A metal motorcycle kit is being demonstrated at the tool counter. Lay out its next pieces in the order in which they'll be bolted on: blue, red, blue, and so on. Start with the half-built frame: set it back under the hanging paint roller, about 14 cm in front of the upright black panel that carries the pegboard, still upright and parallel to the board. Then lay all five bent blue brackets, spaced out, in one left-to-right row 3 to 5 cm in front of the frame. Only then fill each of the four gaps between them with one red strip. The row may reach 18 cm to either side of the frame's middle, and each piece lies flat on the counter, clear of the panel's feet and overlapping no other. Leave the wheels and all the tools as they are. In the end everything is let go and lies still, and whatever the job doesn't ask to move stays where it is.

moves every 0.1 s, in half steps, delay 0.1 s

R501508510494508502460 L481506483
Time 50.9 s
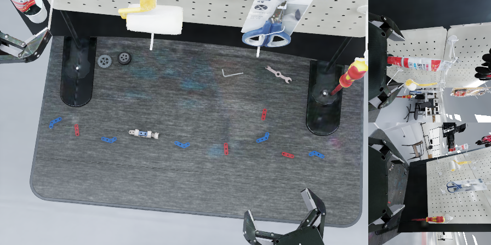C576 R538745279465504594593513535107e558734142 L449678342581495558558510419107e401716231

R501516518486514503460 L459510465
R500516522484516505460e513508517 L454528453498498502500
R500514524484518505460e526510520 L466542450496496502500
R496516520486514503460 L474546454
R496514520486514505473 L487552459490492505500
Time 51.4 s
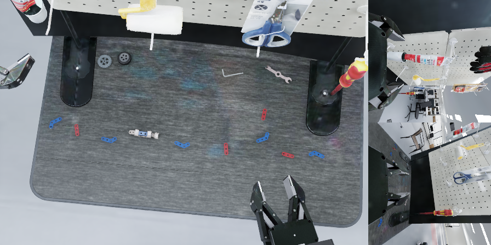C576 R539750283478516596596519519045e559735145 L442684333581496559559510420107e397719222

R500520522484516505489e504512528 L499560460484488507500
R500516522486516503500e518512531 L507558459484488507500
R498518520486514503500 L509562465484488507500
R498522520484516505500 L518564469485488509500
R499520518484516505500e499512534 L520562470484490507500
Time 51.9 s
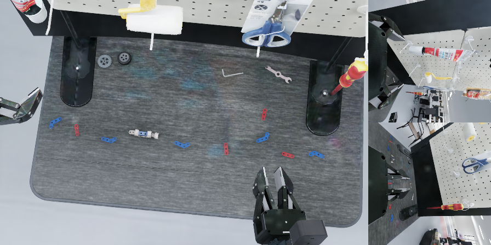C576 R540756288492529595597525501027e557738151 L442699324574508567567504426107e395724209

R497520518484516505500e511512537 L522560472486490507469
R500522520484516501500 L524566474484488507469
R498522520486516503500 L528564474484488507476
R498522520486516505500e493510539 L530562478484488507493
R499526518482516505500e501510544 L532564478484488507500
